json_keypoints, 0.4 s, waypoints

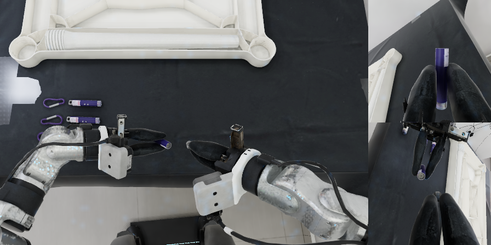R 249 -52 178, 50 66 -55, 68 10 73, 3. L 279 9 113, 1 -95 -31, -83 17 -53, 12. Camera 149 -8 719, 26 -5 -96, -11 -99 3
{"right": {"points": [188.2, -132.2, 244.5, 240.8, -53.6, 169.8, 256.2, -51.3, 186.5]}, "left": {"points": [277.7, 123.3, 150.9, 265.7, 12.0, 104.9, 292.1, 6.7, 121.7]}}

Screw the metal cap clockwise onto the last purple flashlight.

{"right": {"points": [201.0, -131.0, 242.8, 245.6, -48.8, 166.9, 256.2, -42.5, 182.6]}, "left": {"points": [281.9, 128.5, 156.5, 276.0, 17.7, 109.6, 292.2, 14.0, 120.7]}}
